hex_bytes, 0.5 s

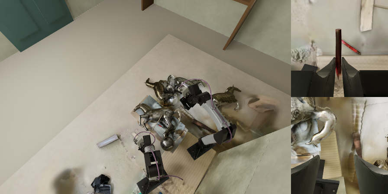R 325 1050 521, -25 90 36, 72 -7 69, 60. L 8 1332 213, -23 96 15, 66 4 75, 10. Camera 1257, 0 87 49, 100 0 0

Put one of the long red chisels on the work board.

8008008008008008004E1A638D72BA82F80F621FFF
